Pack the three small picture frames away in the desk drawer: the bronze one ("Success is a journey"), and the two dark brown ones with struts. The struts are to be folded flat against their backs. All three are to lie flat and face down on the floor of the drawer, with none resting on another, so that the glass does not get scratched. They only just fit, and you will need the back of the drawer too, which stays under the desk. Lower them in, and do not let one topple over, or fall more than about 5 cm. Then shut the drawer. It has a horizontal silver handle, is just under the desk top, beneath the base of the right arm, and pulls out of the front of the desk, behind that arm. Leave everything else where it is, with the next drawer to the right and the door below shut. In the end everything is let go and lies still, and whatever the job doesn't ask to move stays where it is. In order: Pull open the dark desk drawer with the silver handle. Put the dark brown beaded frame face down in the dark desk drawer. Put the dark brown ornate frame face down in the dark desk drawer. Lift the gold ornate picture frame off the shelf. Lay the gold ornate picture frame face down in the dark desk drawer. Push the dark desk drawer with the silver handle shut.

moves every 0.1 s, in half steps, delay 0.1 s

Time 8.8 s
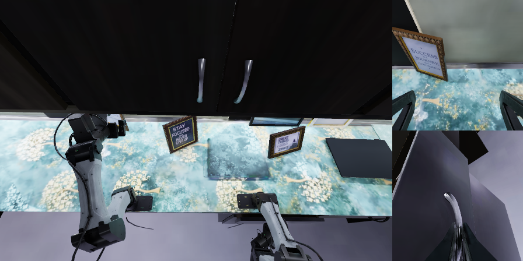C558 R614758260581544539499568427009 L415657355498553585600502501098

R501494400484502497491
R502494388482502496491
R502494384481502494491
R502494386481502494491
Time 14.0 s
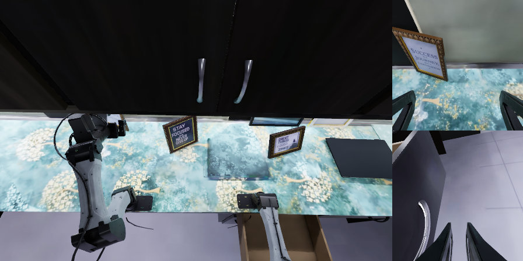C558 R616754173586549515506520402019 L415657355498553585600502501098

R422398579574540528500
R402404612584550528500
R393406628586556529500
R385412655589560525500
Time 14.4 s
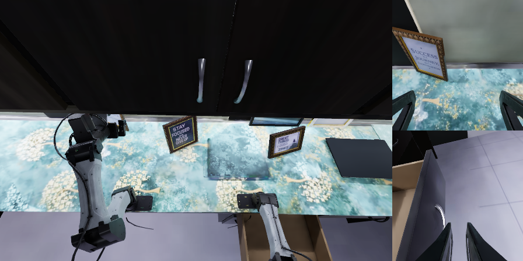C558 R607738174587549504494519402019 L415657355498553585600502501098

R383420671589560523500
R383438690590562519500
R387454701591564515500
R392468708592566512508
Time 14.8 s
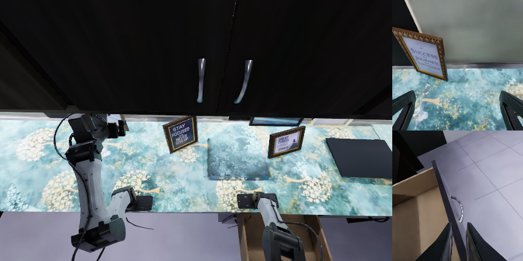C558 R584719191584551480463525410019 L415657355498553585600502501098

R400474710591568505508
R407480713590570499511
R418484718590572491507
R434488721588574482510
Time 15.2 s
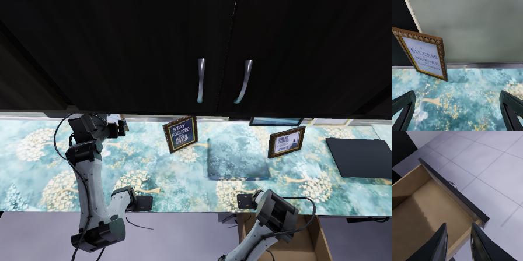C558 R560710210568557454433524430031 L415657355498553585600502501098

R452490723584574473507
R470494723577576465510
R485494720570578458506
R503494715561580452510
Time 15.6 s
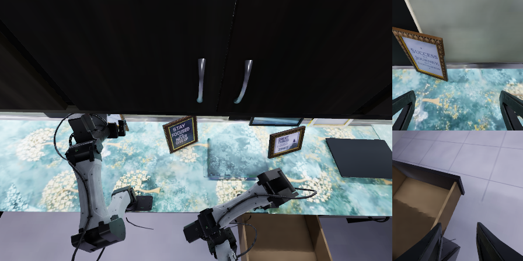C558 R536705235539564434408520466044 L415657355498553585600502501098

R517494708555582446507
R531492699545584442510
R538490686535584440507
R541484679525586440510
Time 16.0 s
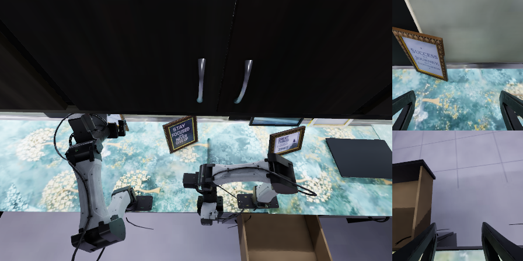C558 R520702266502569428402514510056 L415657355498553585600502501098

R545482669517586440507
R552484658507586440508
R554488649497588440505
R560494642484588441500
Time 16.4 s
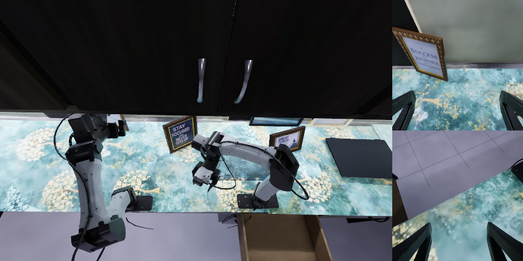C558 R511696295470571436411503546067 L415657355498553585600502501098

R558496637473590445500
R557496633465590452500
R556494629460590457500
R557496625453590461500
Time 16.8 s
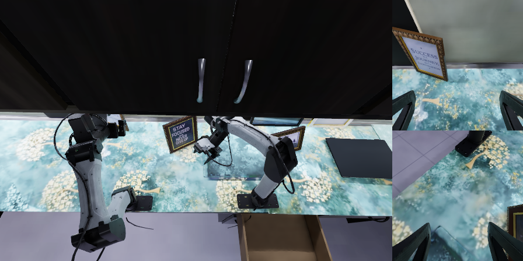C558 R509689327443569455434495575069 L415657355498553585600502501098

R557500625448590466500
R555504626443590471500
R551508625440588477500
R540514619437582478500
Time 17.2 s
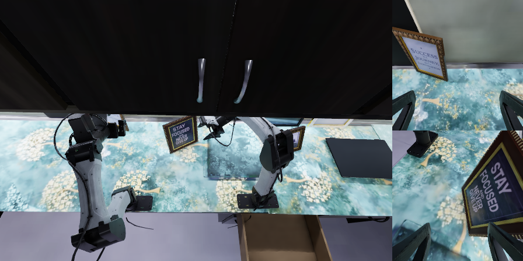C558 R512681360423561481467489594069 L415657355498553585600502501098

R531518613436576482500
R528534561435560478500
R528548510434546474500
R532556474433538469500
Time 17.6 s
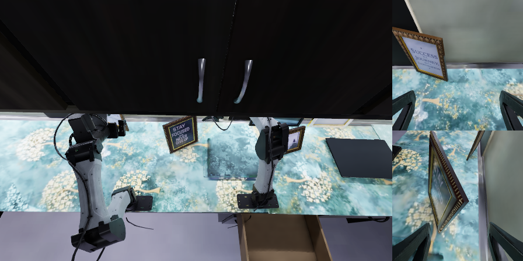C558 R512676382415553496489488599069 L415657355498553585600502501098

R534558466435534468500
R534558466438532466500
R534560466440532467500
R534560466442530467500
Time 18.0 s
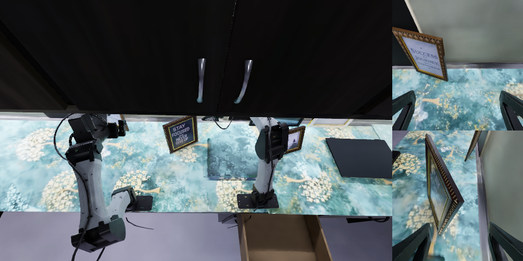C558 R512676382415552496491492599069 L415657355498553585600502501098

R533558470446528466500
R531552472451526469500
R526544475458522475500
R521534480467518481500
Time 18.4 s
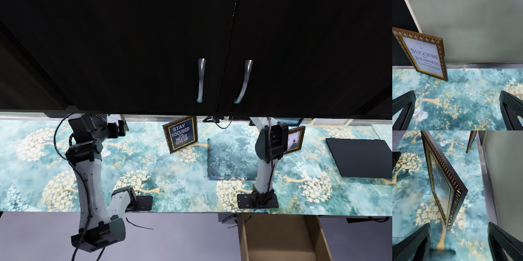C558 R514679380419558495497504600069 L415657355498553585600502501098

R516522485476514487500
R508508490483508492500
R503502495491504496500
R500496498
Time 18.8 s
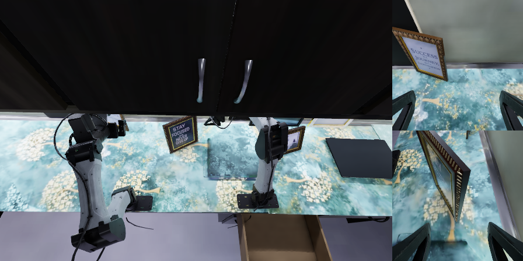C558 R517683378423563493504516599069 L415657355498553585600502501098

R498494502
R497492505
R497490505
R497492505
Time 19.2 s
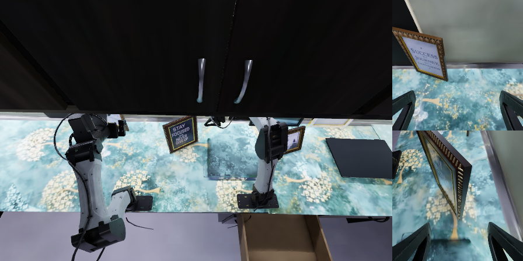C558 R517683378423564492505518598069 L415657355498553585600502501098

R497494503
hold
hold
hold
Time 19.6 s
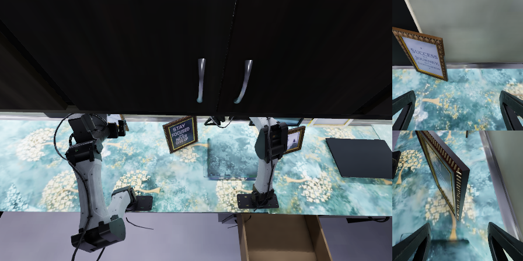C558 R517683378423563493505517598069 L415657355498553585600502501098

hold
R476506499
R451512498502500502500
R437518499
R435522498
R450526504498506500500
R472524508498508498500
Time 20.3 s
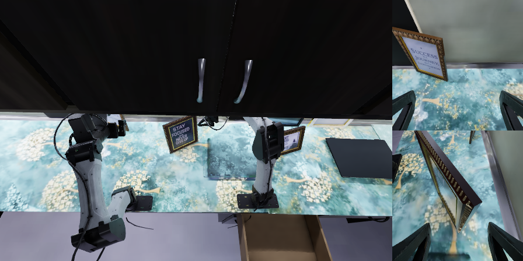C558 R507683377422562492502515599069 L415657355498553585600502501098

R478524506498508498500
R479522504498506498500
R478522499497504497500
R478520497
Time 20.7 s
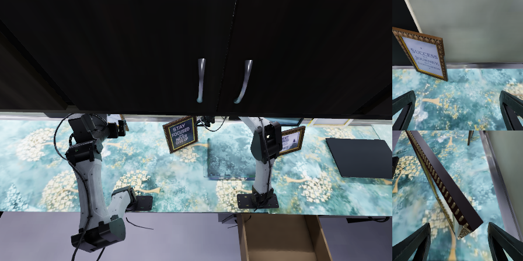C558 R504685378421561493504516599069 L415657355498553585600502501098

R480522498
R482520498
R482520498
R486520497
